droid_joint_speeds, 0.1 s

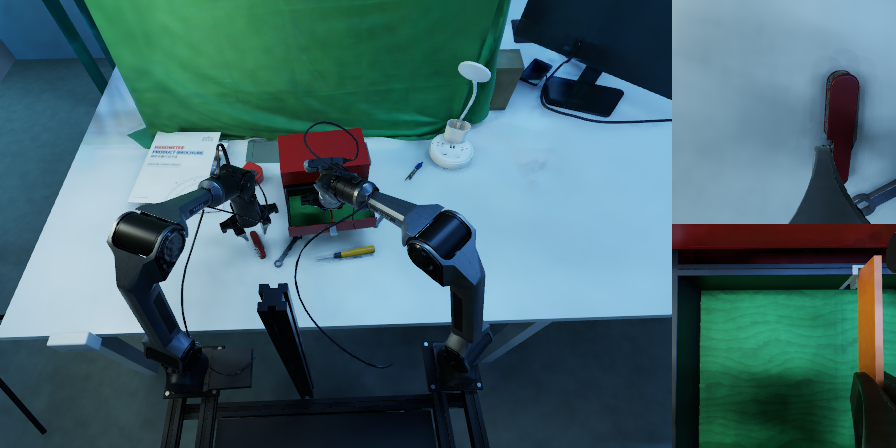R joints 44 111 -87 -19 51 45, 374 -21 116, 41 4 -91, 12 -99 1, 4. L joints -24 104 -69 2 58 -47, 320 178 63, 1 0 -100, 42 -91 0, 41. Camera -199 -25 914, 54 -1 -84, -2 -100 0

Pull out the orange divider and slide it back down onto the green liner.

[0.01, 0.03, 0.06, -0.03, -0.09, 0.05, 1.00, 0.00, 0.00, 0.00, 0.00, 0.00, 0.00, 0.58]
